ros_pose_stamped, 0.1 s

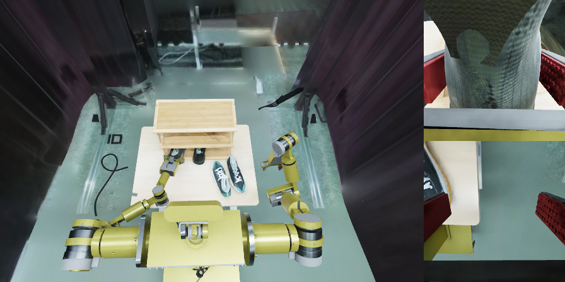R 406 -419 200, -2 2 -100, 3 -100 -2, 83. L 580 158 69, 86 -19 -47, -22 -98 0, 70. Camera -83 -35 1424, 49 -3 -87, -3 -100 2
right_pose: {position: {x: 0.4057, y: -0.4191, z: 0.1999}, orientation: {x: -1.000, y: -0.016, z: 0.010, w: 0.011}}
right_gripper: {position: 0.0830}
left_pose: {position: {x: 0.5801, y: 0.1577, z: 0.0694}, orientation: {x: 0.852, y: -0.094, z: 0.512, w: 0.054}}
left_gripper: {position: 0.0704}

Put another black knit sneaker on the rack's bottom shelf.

left_pose: {position: {x: 0.5905, y: 0.1535, z: 0.0563}, orientation: {x: 0.860, y: -0.078, z: 0.502, w: 0.049}}
left_gripper: {position: 0.0308}
